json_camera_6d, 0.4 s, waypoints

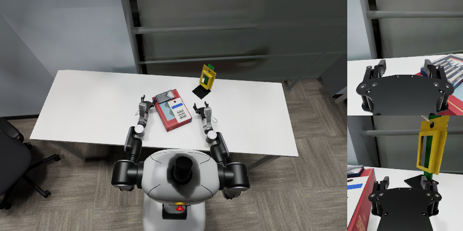R 183 -80 1345, -20 -86 48, 98 -16 12, 66. L -168 -124 1354, 18 -88 43, 98 18 -5, 66. Camera 1258, 2 -45 -89
{"right": {"position": [0.183, -0.080, 1.345], "rotation": [0.029, -0.490, -0.871, 0.980, -0.158, 0.122], "gripper": 0.066}, "left": {"position": [-0.168, -0.124, 1.354], "rotation": [0.036, -0.434, -0.900, 0.983, 0.178, -0.046], "gripper": 0.066}}

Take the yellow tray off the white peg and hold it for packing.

{"right": {"position": [0.189, -0.086, 1.346], "rotation": [0.029, -0.491, -0.871, 0.976, -0.173, 0.130], "gripper": 0.029}, "left": {"position": [-0.165, -0.138, 1.353], "rotation": [0.174, -0.427, -0.887, 0.937, 0.348, 0.016], "gripper": 0.052}}
